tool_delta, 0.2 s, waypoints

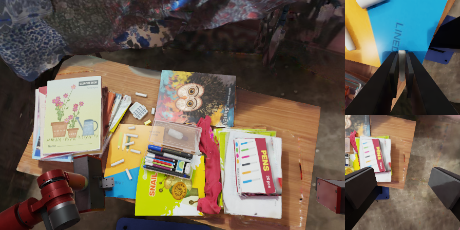R 318 644 49, 5 96 27, 99 -2 -10, 78. L -263 904 75, 17 99 2, 16 0 -99, 7. Camera 926, -6 95 32, 100 6 0

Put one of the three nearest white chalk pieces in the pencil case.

R500500500500500500499 L505500484500500500493
